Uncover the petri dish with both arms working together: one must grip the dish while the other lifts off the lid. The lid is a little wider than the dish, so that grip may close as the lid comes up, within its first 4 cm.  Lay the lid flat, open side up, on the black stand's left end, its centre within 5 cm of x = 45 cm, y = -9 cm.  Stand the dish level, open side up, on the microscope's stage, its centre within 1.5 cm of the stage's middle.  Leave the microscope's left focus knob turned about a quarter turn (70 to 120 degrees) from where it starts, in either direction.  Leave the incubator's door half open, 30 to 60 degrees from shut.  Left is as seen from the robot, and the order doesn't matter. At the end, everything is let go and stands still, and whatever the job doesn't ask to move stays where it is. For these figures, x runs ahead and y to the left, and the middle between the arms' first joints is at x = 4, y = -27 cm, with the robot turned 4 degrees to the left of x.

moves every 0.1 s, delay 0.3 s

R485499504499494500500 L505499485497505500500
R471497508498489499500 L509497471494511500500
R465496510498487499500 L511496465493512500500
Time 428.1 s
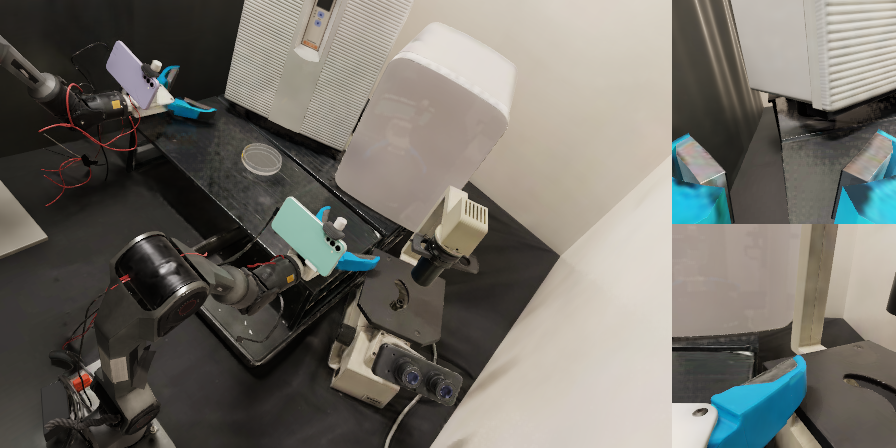C542 R572666419570507571571506430138 L469666513568502573572517433138

R461492511498485498494 L512492461493514500492
R459491511498484498494 L511492460492514500492
R462492509498485499500 L510493463492513500500
R461494511498485499500 L513495463493514501500
R460495513498484499500 L516495463493515501500
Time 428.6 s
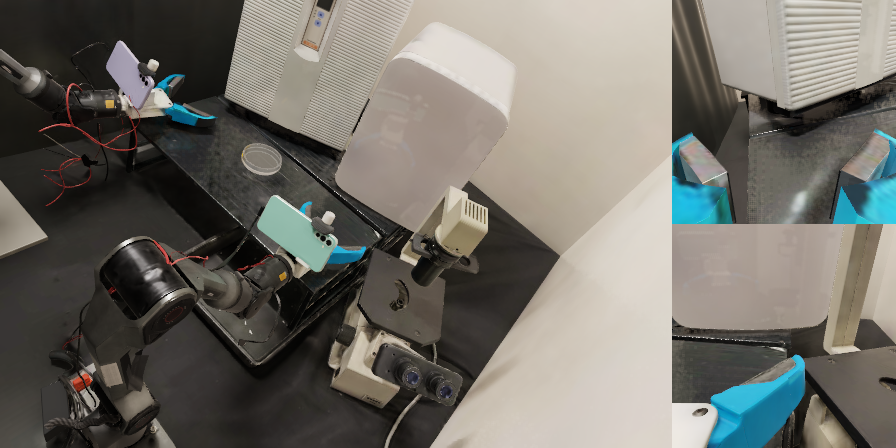C542 R558665423555509583583504444133 L474664499580509560559509420130

R465496511499486499500 L514495469494513500500
R464497513499485499500 L519491472495514500495
R462496516499483499500 L523489473497516500495
R468493515500485498500 L521488478498514499500
R468492520501484498500 L526491479498516499500
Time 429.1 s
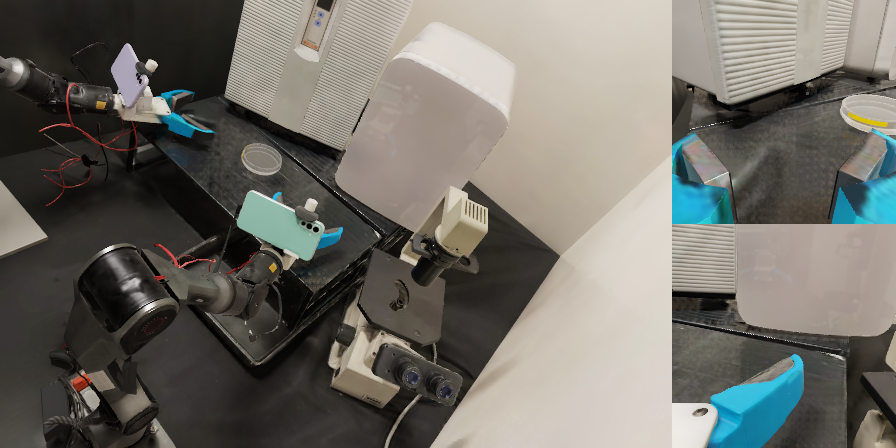C542 R543667429537513592593502462133 L480665485589517542542501409127

R468494524501483498500 L532495480498517500500
R473496521501486499500 L528496485498515500500
R471499523501485500500 L529497486498515500500
R472499524501485500500 L530497486499515500500
R471499525501484499500 L530497487500515500500
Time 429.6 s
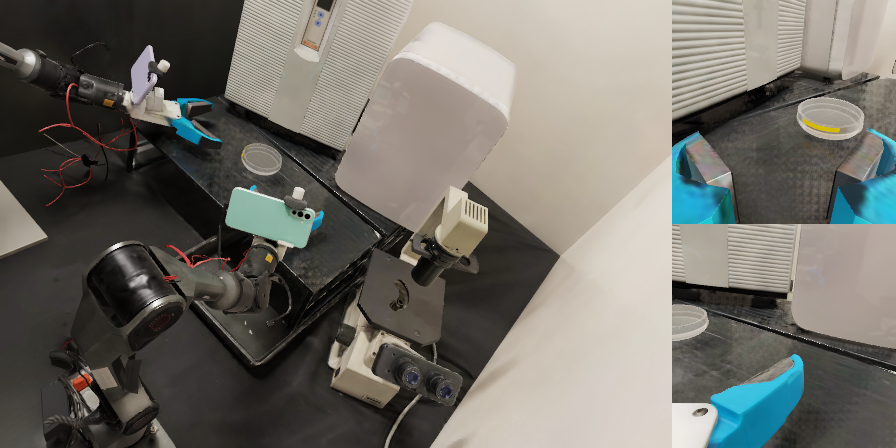C542 R532668436518514597598501482133 L491665477596519521522498402126

R479497517501489499500 L521496490500511499500
R482497514502490499500 L518495490500509499500
R484496513502491500500 L517495491499509499500
R484496514502491500500 L517495491500508499500
R485496512501493500500 L515495491499507499500
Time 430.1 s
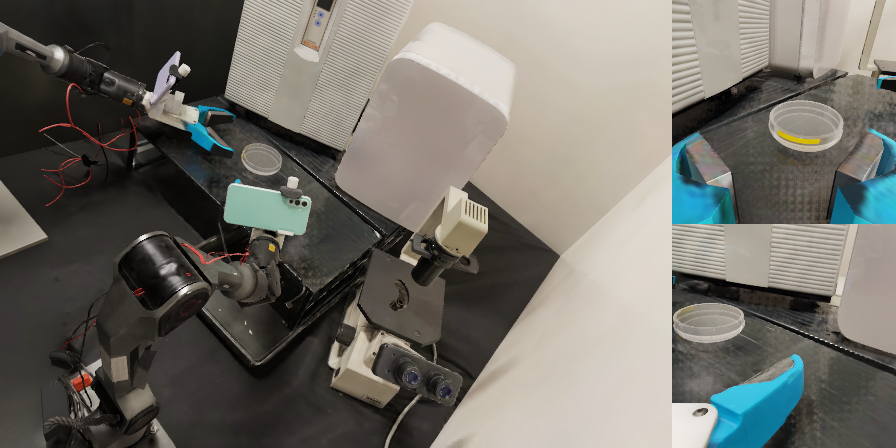C542 R525670443504515599600501496133 L499666474598520507507497400126

R487495510501494499500 L513495492500506499500
R488495509501494499500 L511494494500506499500
R490496509502494500500 L511494494500505499500
R489496509502494500500 L511495494500505499500
R489496508502495500500 L510495494500505499500
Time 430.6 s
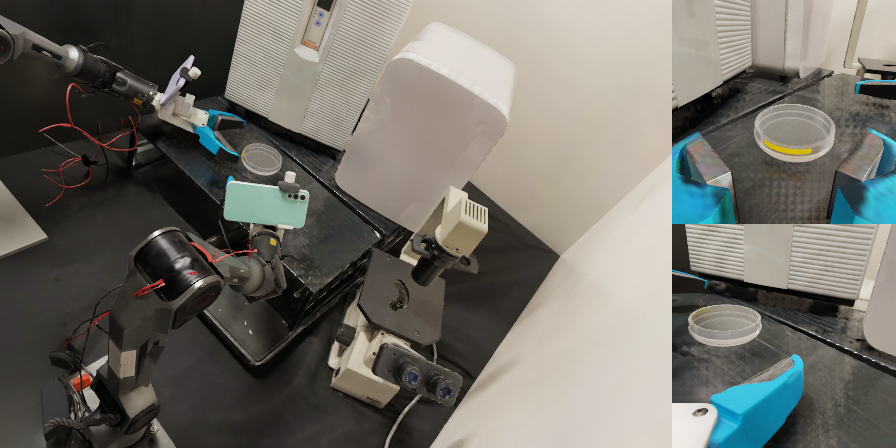C542 R520671447495516599600502505133 L505666472598521497498496400126

R491494506502496500500 L507495495500504499500
R494493504502497500500 L505494496
R495493503 L503494497
R496493502 L503493498
R497493502 L503493498
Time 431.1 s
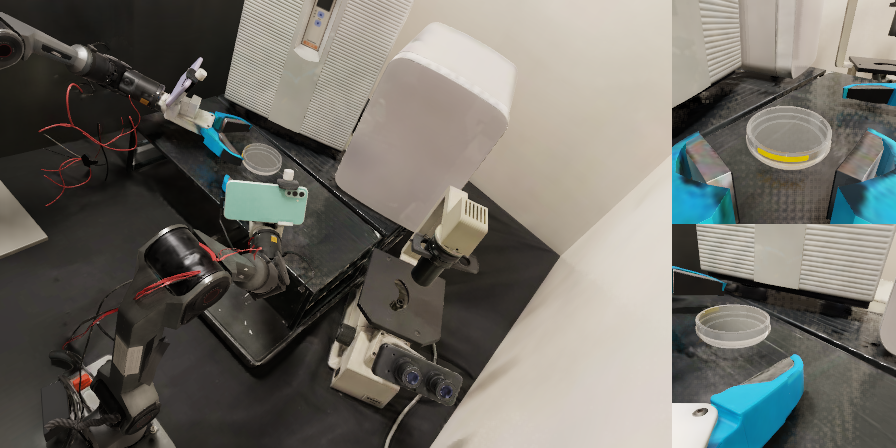C542 R518672448491516598600502509133 L507667471597521493494496400126

R496493502 L503494498
R497494502 L503494498
R497494502 L503494498
R497493502 L503494498
R497493502 L503494498
R497493502 L503494499
R497493502 L502496499
R497493502 L501498500
R497493502
R497494502
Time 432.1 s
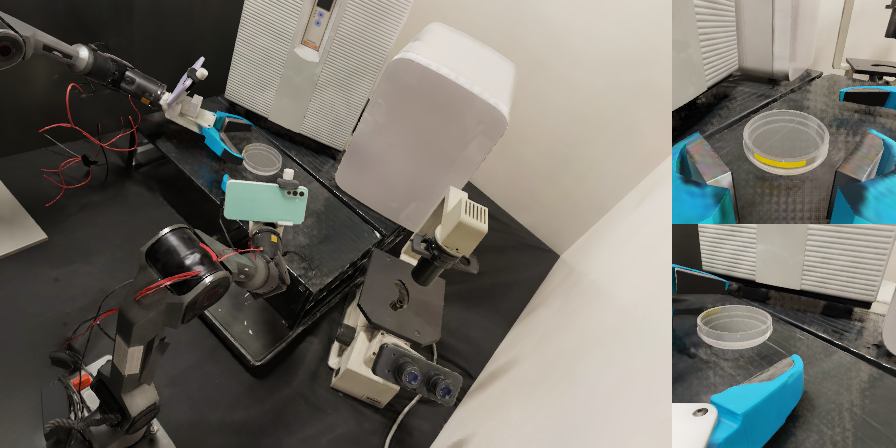C542 R518671449491515598600502509133 L507666471598520492493496400126

R498496501
R498498501
hold
hold
R499502502 L505503499
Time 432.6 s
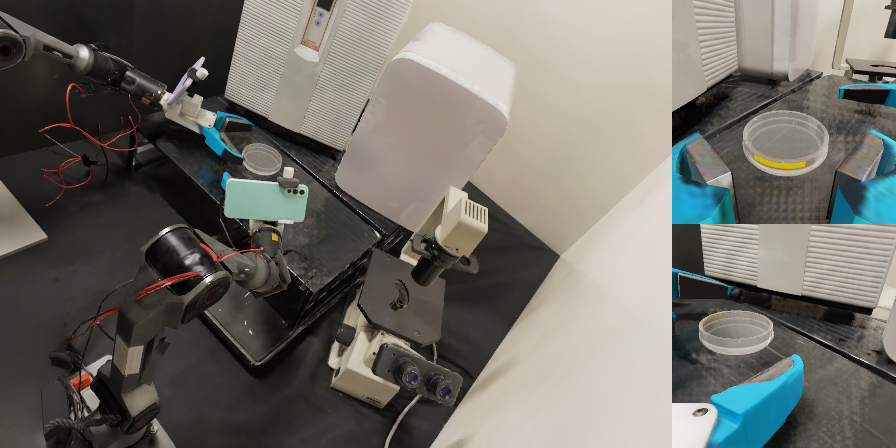C542 R518670449490514598599502510133 L507666470598520492493496400126

R498504503 L509507499501500500500
R498505503 L513510498
R500505503 L513512500503499500500
R500505503 L513511503504499500500
R500506503 L512510504503498500500
R501504502 L512507504502498501500
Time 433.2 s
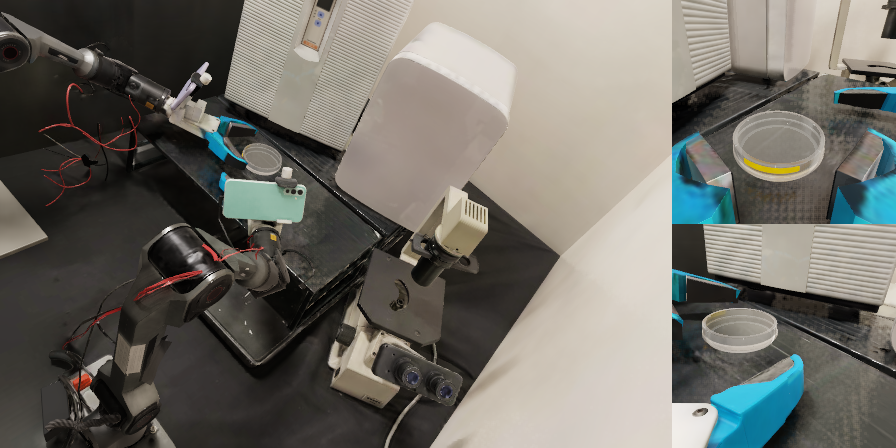C542 R516672450489515598599503511133 L511668468598520490491496401126

R501503501 L511504505
R501502500 L506501505
L500501505
L498501505501498501495
R501502499 L498502505501498501495
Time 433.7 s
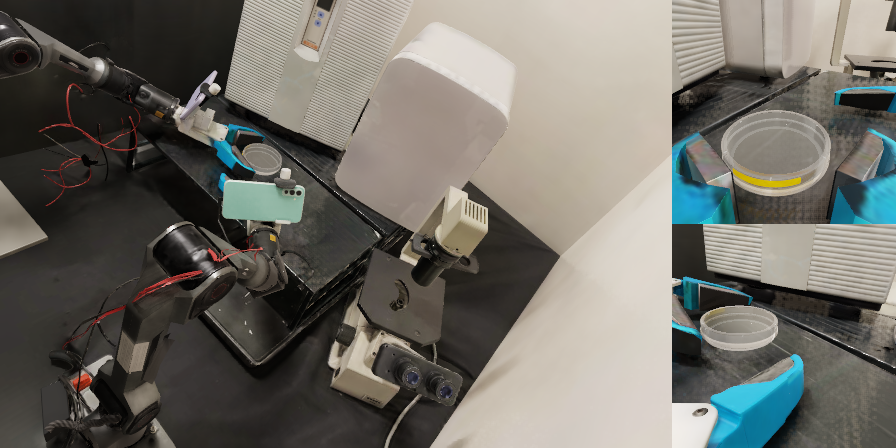C542 R516673451489514598599502511133 L516670468598520491491498400126

R501502499 L498502505501498501492
R500502499 L498501505501499501492
R500502499 L498501505501499501492
R500502499 L498501505501498501492
R500502499 L498502505501499501492
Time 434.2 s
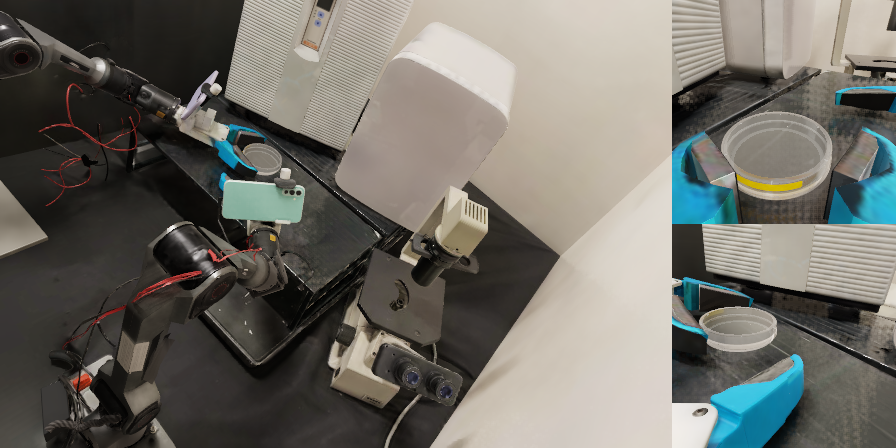C542 R516672451489514598599502511133 L516670468598520491491498400113

R500502499 L498502505501499501492
L498502505501498501492
L498502505501499501492
L497503505501499501492
L498503505500498501492
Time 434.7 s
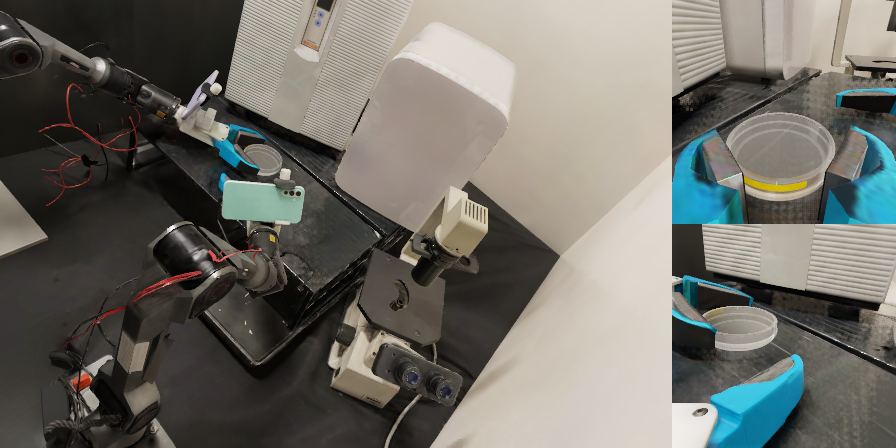C542 R516673451489514598599502511133 L516670468598520491491498400099

L498502504501499501495
L497503504501499501495
L497499505501498501506
L498496504
L498489504
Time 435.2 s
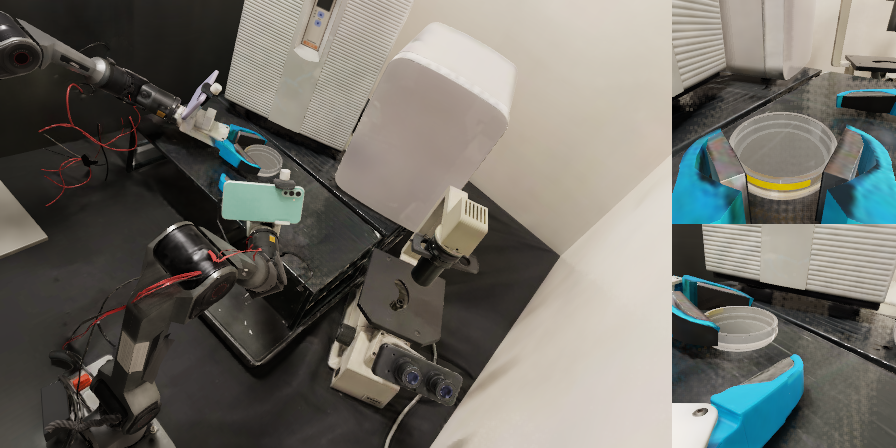C542 R516673451489514598599502511133 L516670468598520491491498400096

L498483505
R499500512 L498479504
R497500524 L497478503
R497499535 L497485503
R500499538 L497492503
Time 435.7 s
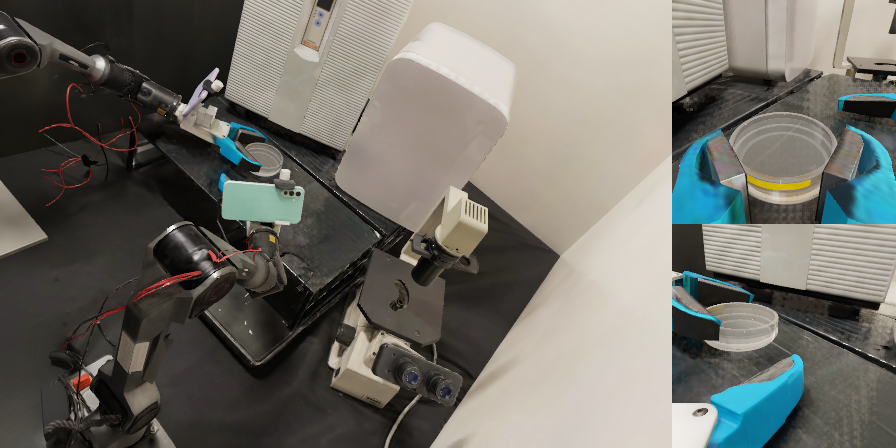C542 R516673452489514598599503511133 L516666468598520491492497400096

R503500530 L497496504
R503500525 L497497504
R503500522 L497497504
R503500520 L497496504
R503500518 L498497503
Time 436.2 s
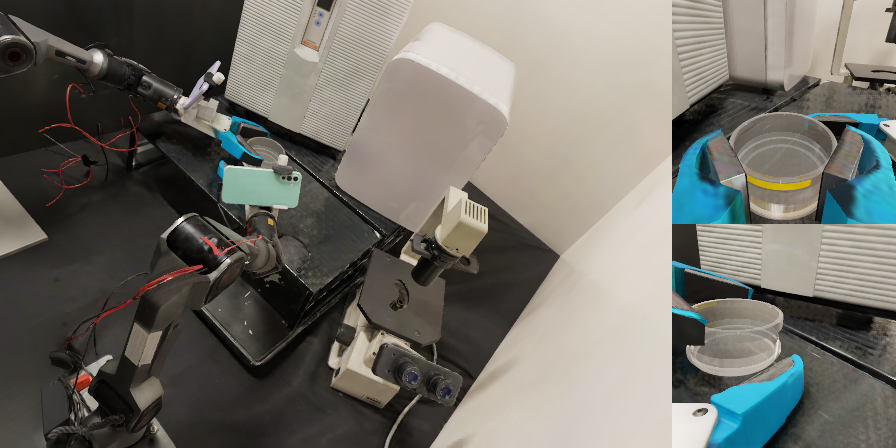C542 R514674464488513598599503512133 L516664468598520491492497400096

R504500512 L498498503
R503500510 L499500502
R503500510 L499499502
R503500511 L499499502
R503500511 L499499502
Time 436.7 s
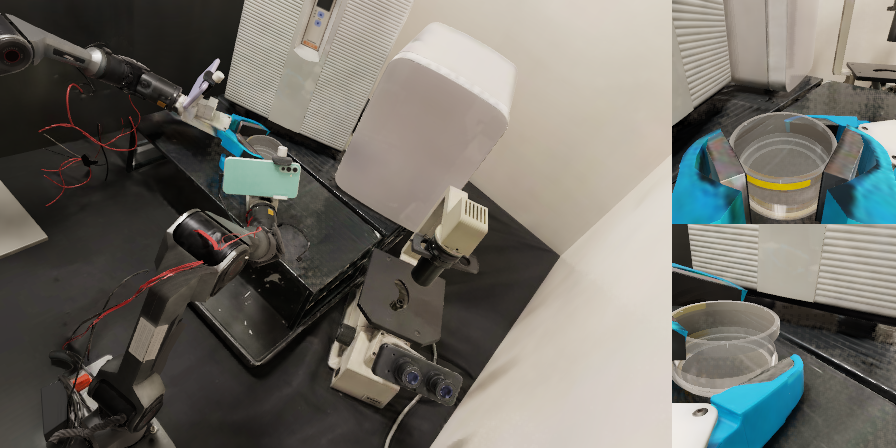C542 R513674469488513598599502512133 L516663469598520492492498400096

R504501506 L499499502
R505501501 L499499502
R504501500498501499495 L499499502
R504501500498501500495 L499499502
R504501500498501499492 L499499502
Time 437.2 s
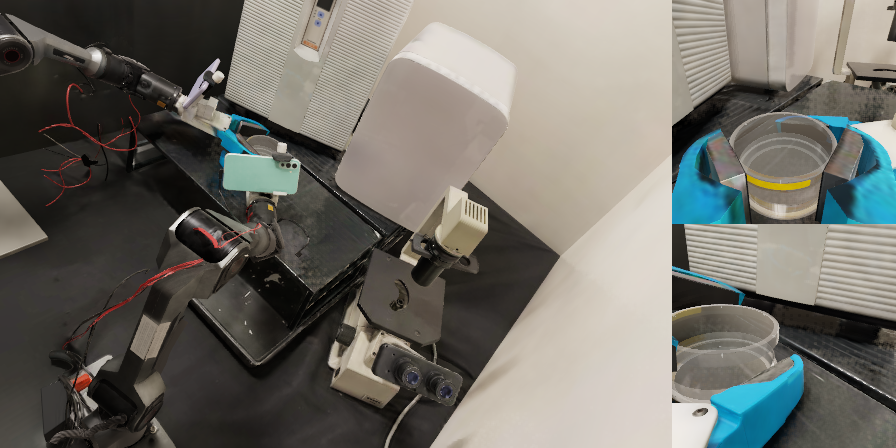C542 R513674472488513598599502512132 L516663469598520492492498400096

R504501500499501499492
R504501500499501499492
R503501500498501499492
R503501500498501500492
R503501500498501500492
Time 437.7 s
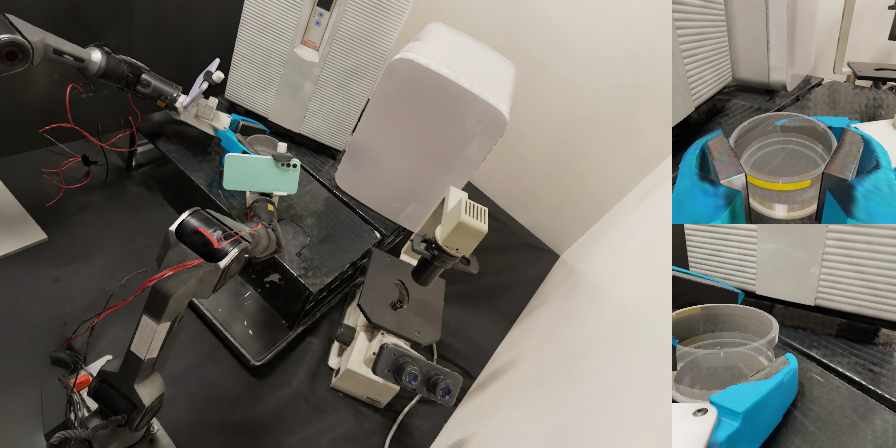C542 R513674472488513598599502512119 L516663469598520492493499400096

R504501500498501499492
R503502500498501499492
R503502500498501499492
R503502500498501499492
R504502499498501499492
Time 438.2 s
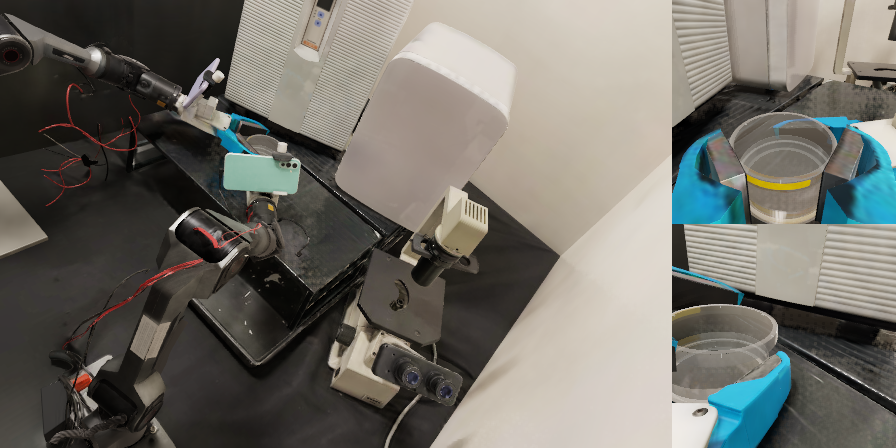C542 R513673472488513598599502512103 L516663469598521493493499400096

R504502499498501499492
R504502500498501500495
R503502500498501500495
R503502500498501500506
R503502500
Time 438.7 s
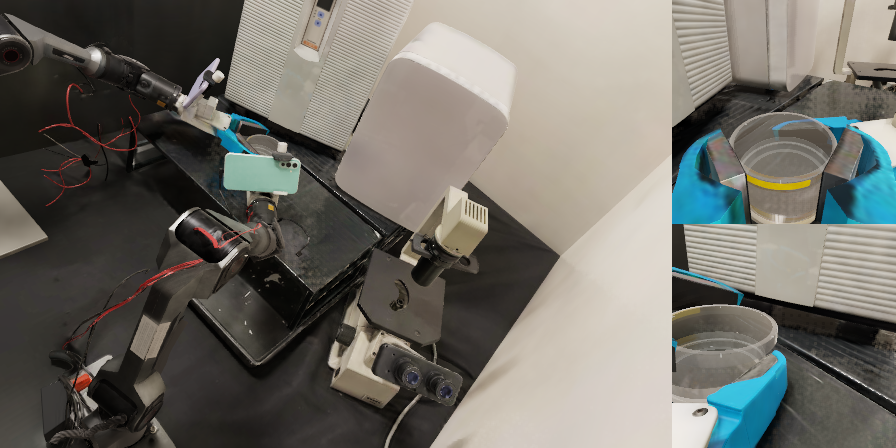C542 R513673472488513598599502512099 L516663469598521493493499400096

R503502500
R503502500
R503502499
R502502499
R502502499
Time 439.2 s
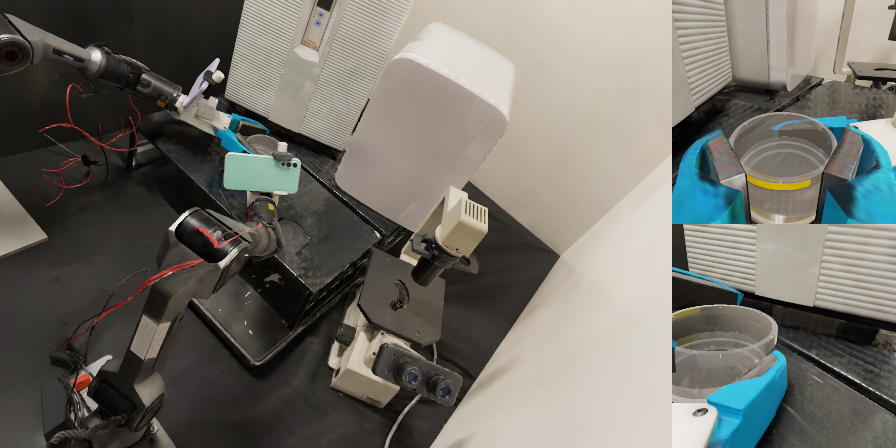C542 R514673472488514598599502511099 L516663469598521493493499400096

R501502500
R501502500
R501502500
R501502500
R501502500
R501502499
R501502499
R501502500
R501502500
R501502500
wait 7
L491493501
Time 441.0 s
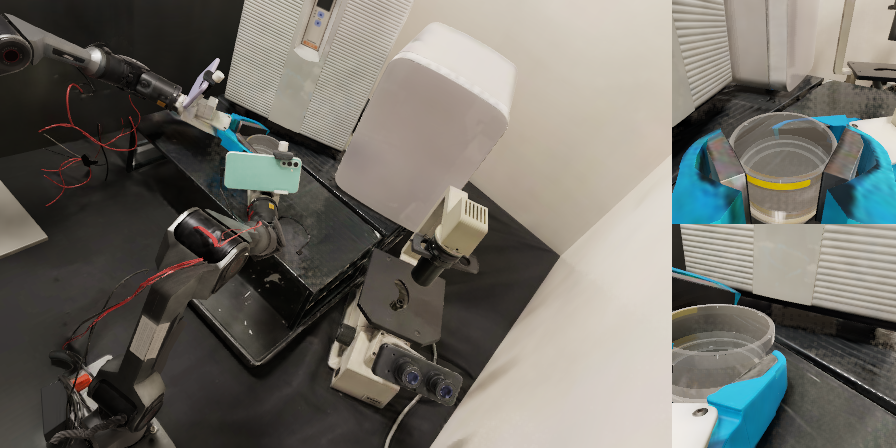C542 R514673472489514598599502511099 L516663469598521493493499400096

L482486501
R500498497 L474483501498498499500
R501495494 L471485498495496498500
R504492488500502500500 L470493496491492498500
R507490483501504500500 L470499496489488497500
R515486475501508500500 L472500499488485496500
R523482470502512500500 L473502504488483496500
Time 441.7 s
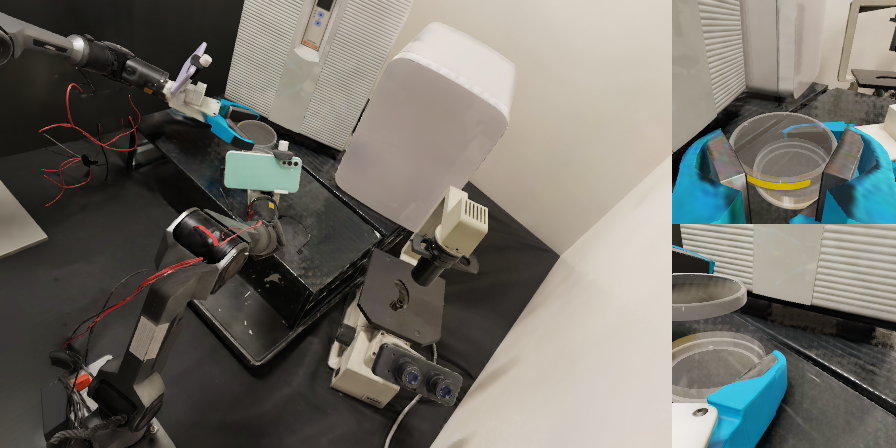C542 R514673470490516598600502510099 L505656471598519499500496400096

R523482475503511499500 L480503505491486497500
R525479474504512499500 L482503503492488497500
R526477472505513499500 L483503500492489497500
R529475468505515499500 L481504499491488497500
R521477478505511499500 L487504499494492498500
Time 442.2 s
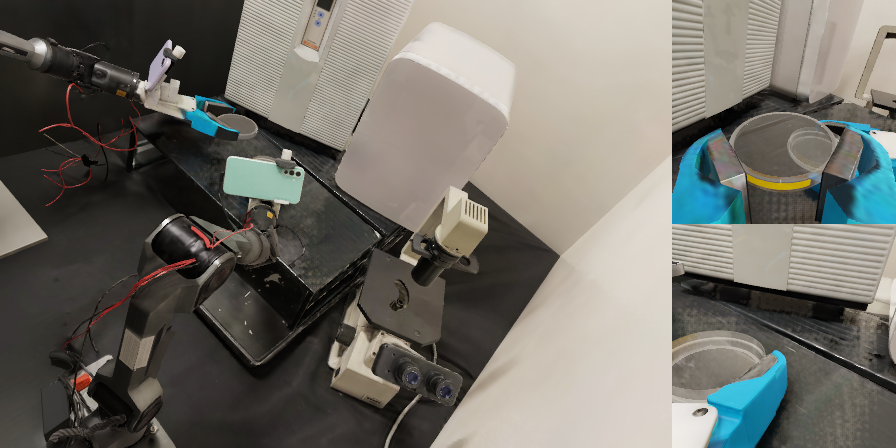C542 R521673461503519598600502497099 L496654472598515516519484403096

R522478478505511499500 L487505500494491499500
R524478474504512499500 L485505500493490498500
R529477469504515498500 L482505499491489498500
R532477466504517498500 L480505500491488497500
R532478466505517498500 L479506500491487498500
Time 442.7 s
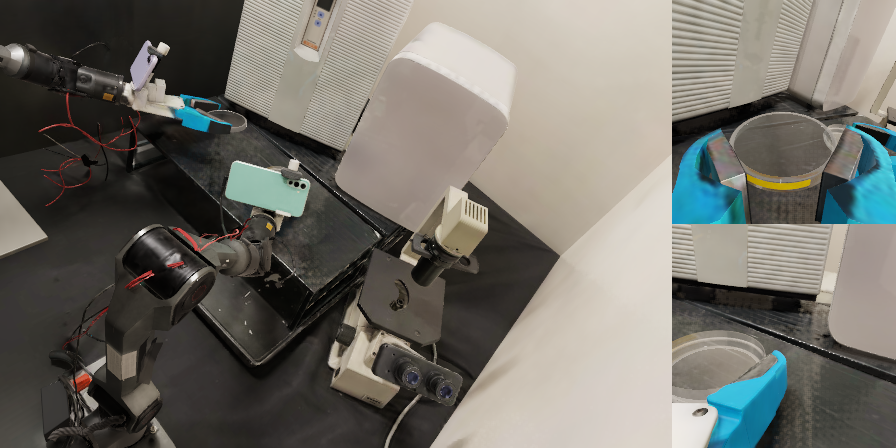C542 R532669448522519596597502477099 L488653473594513531533475409096

R531479466505516498500 L479506500491487498500
R532479466504517498500 L479507501491487498500
R533480465504517498500 L478507501490487498500
R531481466504517497500 L479507501491488498500
R530482465504517497500 L486508500485491494500
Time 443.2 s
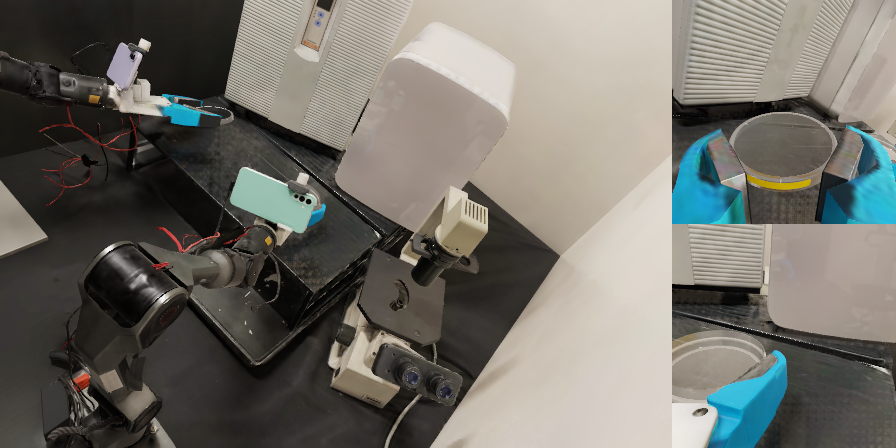C542 R542666436541519589591501458099 L480652473588513545547465419096

R531483464504518497500 L494508499480494490500
R529483467504517497500 L499507498478497487500
R529484466503517497500 L501506496472497483500
R530485464503518497500 L501506496466496479500
R528485466503517496500 L500505498467496479500
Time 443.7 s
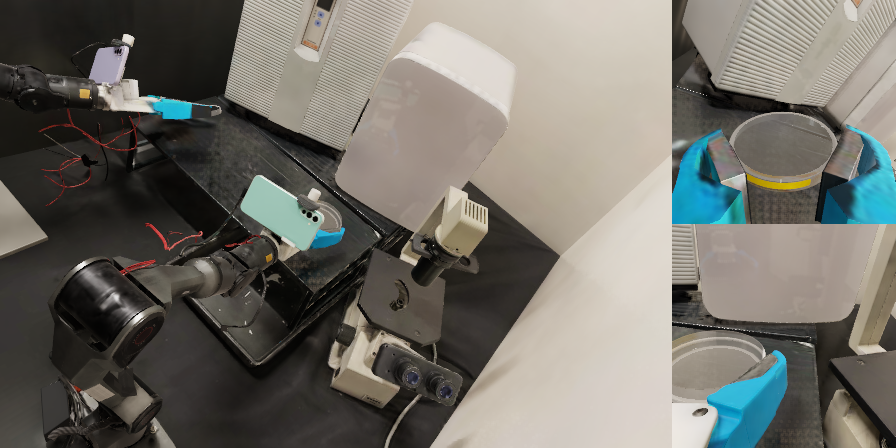C542 R555664422562519577578501437099 L475653474583515553552444435096

R529485464503518496500 L500504498465495477500
R532483462503519495500 L501504498463495476500
R531482463503518494500 L502502498466496477500
R532482461503519494500 L502502497464496476500
R534483460503520494500 L502503497462496475500
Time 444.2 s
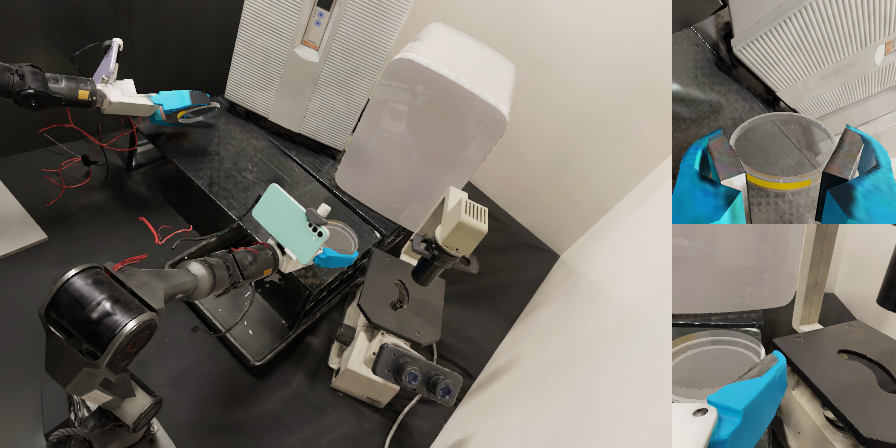C542 R565665409577520560561501421099 L475654473583516554531407480096

R532486463502518495500 L502504497466496477500
R536488465501518495500 L502504497462496475500
R539488467501518495500 L502505498459495473500
R535487471501515495500 L503505498465496477500
R538489474501513495500 L503507498463496476500
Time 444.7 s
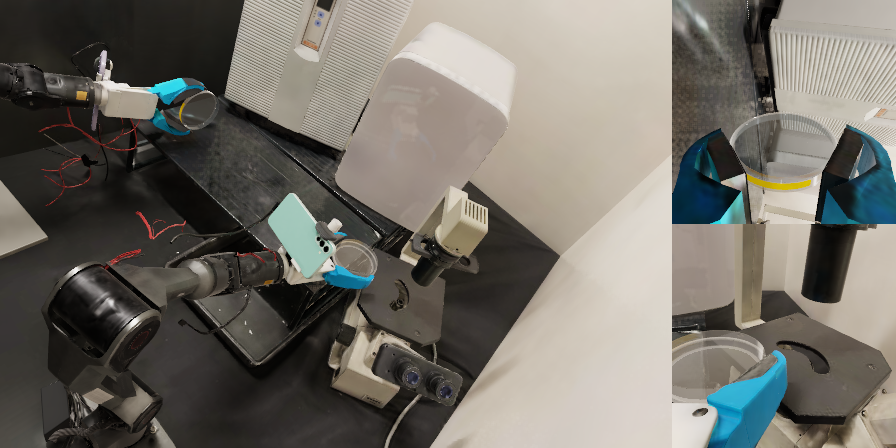C542 R574664398587519545546501411099 L475653473583515554503403523096

R542491476501512495500 L503507498458495473500
R534490481501510495500 L503507499465496478500
R533489484501509495500 L502508500467496480500
R536489486501508494500 L503507499469497481500
R534492487502507494500 L502515498470497481500
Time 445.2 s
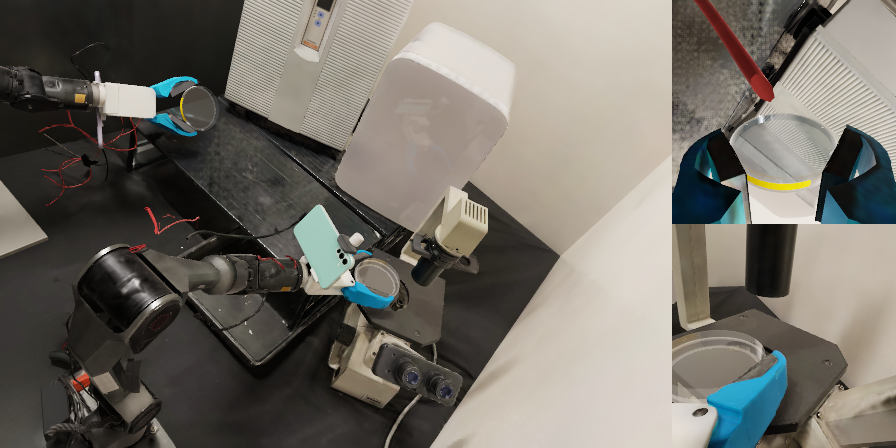C542 R588667390593520531532500405099 L475652473583514554467435568096

R527494490502506494500 L500522497473497483500
R519494493502505494500 L499528497476497485500
R515496494501504495500 L499529496477497486500
R511495493500503496500 L499527496479497486500
R508495493499502496500 L499524497482497488500
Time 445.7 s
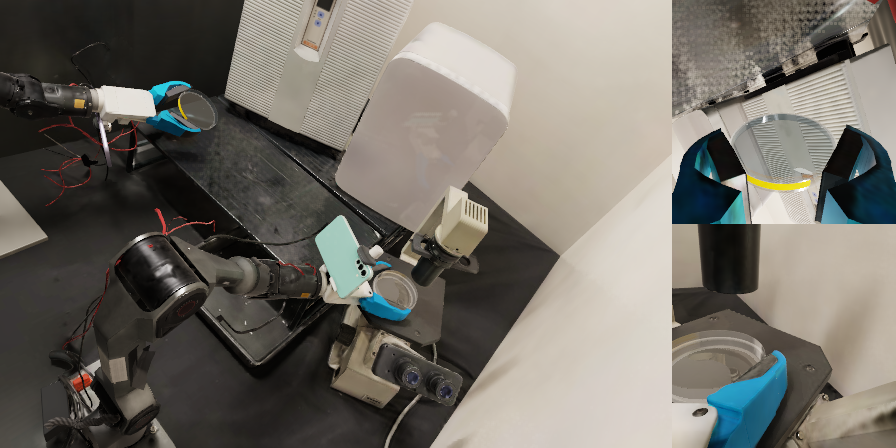C542 R597669389595518527527501404099 L474656473583515554452469582096

R506495493499502497500 L500518498487498491500
R505495493499503497500 L500515498491499494500
R505496493499503497500 L501514498494500496500
R505496493499503497500 L501514497495500497500
R505495494499503497500 L501513498496500498500
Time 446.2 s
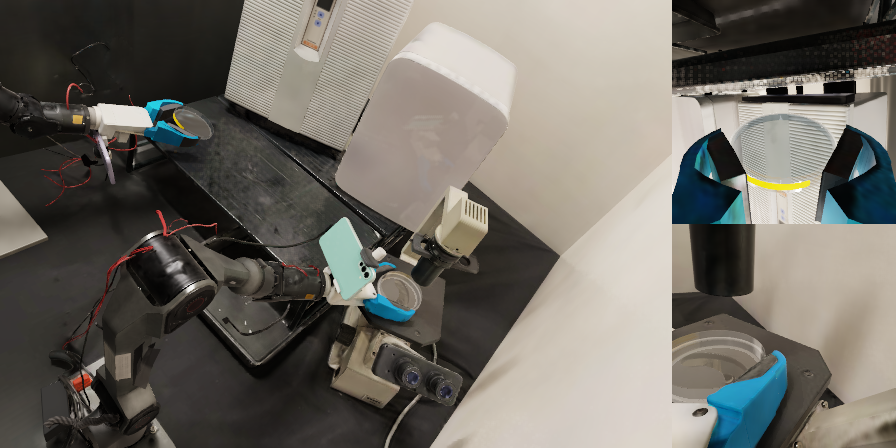C542 R598669389595517527527501404099 L473664473582515555445495584095

R504496494499503497500 L500512498497500498500
R504496494499502497500 L501513498
R504495493499502497500 L501514498
R504496494500502498500 L500512498
R504496494500502498500 L500509498
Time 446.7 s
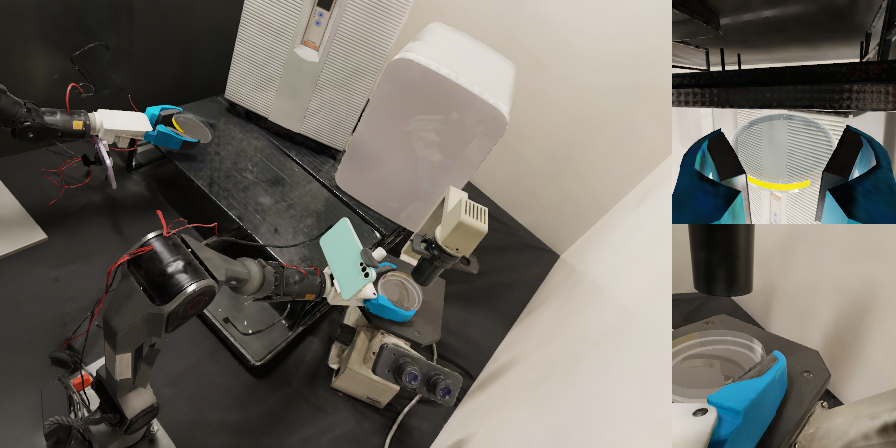C542 R599669388595516526527501404099 L473667473583515554445499584095

R504496493499502498500 L500507498
R504496494499502497500 L500507498
R504496494499502497500 L500507498
R504496494499502498500 L500507498
R504495494499502498500 L500507498
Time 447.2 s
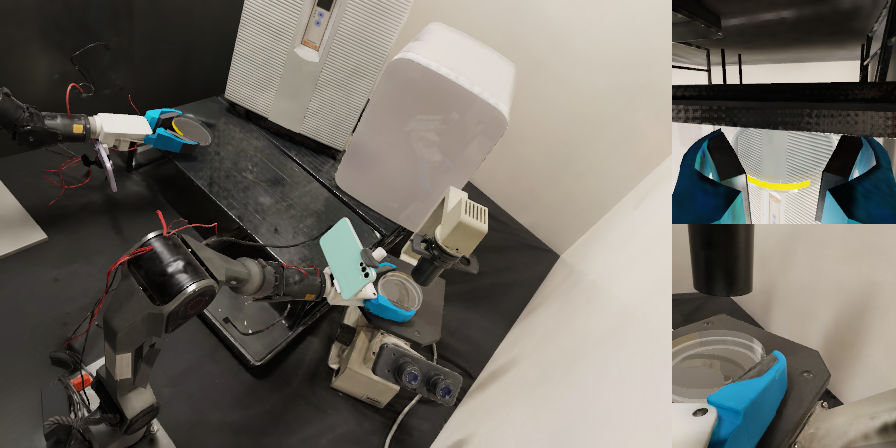C542 R599669388595516526527501404099 L473668473583515554445499584095

R504496494499502497500 L500507498
R504496494499502497500 L500505498
R504496493499502498500 L501504498
R504496493499503498500 L501504498
R504496494499502498500 L501504498
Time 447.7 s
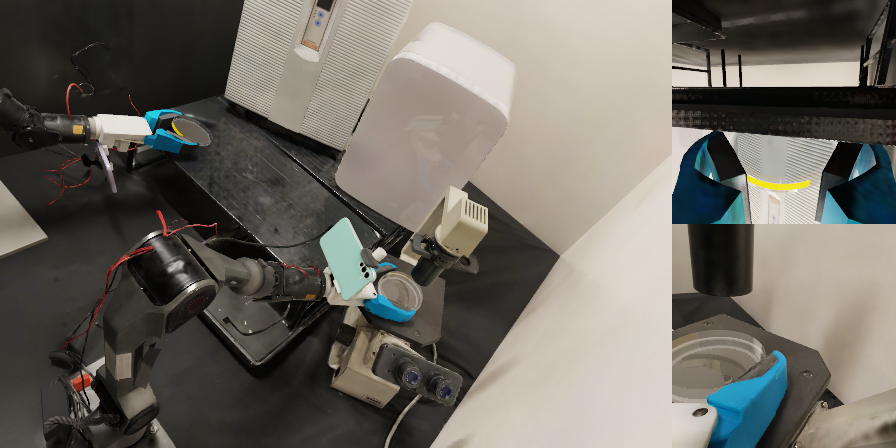C542 R599669389595516526527501404099 L473669472583515554445500583095

R504496494499502497500 L500504498
R504496494499502497500 L500504498
R504495494499502497500 L500503498
R504496494499502498500 L500503499
R503495494499502498500 L501503499
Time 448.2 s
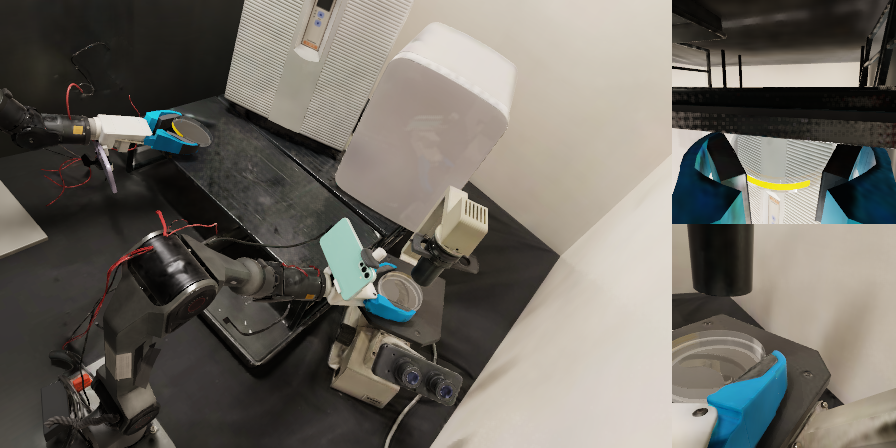C542 R599669388595516526527501404099 L473669472583515554445500583095

R503496494499502497500 L500503499
R504496494499502497500 L500502499
R504495494499502498500 L500502499
R503496494499502498500 L500502499
R503496494499502497500 L500502498
R504496494499502497500 L500502499
R503496494499502498500 L500502499
R503496494499502498500 L500502499
R504496494499502497500 L500502499
R506494493499502497500 L500502499
R509493493499502498500 L500502499
R511494492499502498500 L500502499
R512494493499502497500
R513495494499502497500
R513496494500502497500
R510497494500502498500
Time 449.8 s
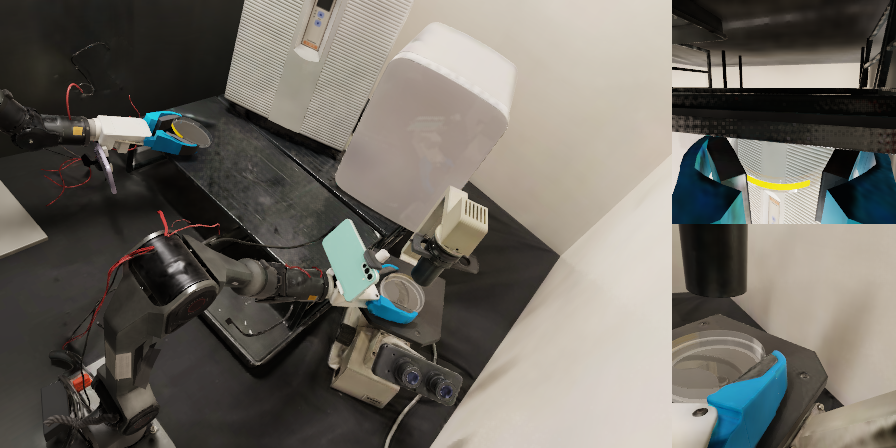C542 R601669388595517526526501404099 L473670472583515554445500584095

R507497495
R505496495499502498524 L501500499500500500525
R505496495499502498524 L501500499500500500525
R504496496499502498513 L500500500500500500513
R504496495499502497500
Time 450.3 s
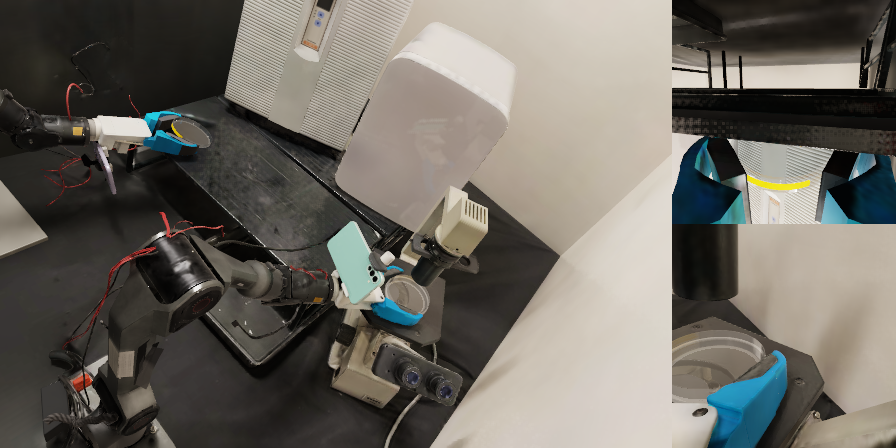C542 R603669387595516526526501403115 L473670472583515554445500584112

R504495496499502497500
R504496495499502497500
R498494494499502497500 L499492501
R492493492499502497500 L499484501
R482491489499502497500 L499470500500500500495
R474490486499502497500 L500456500501500500495
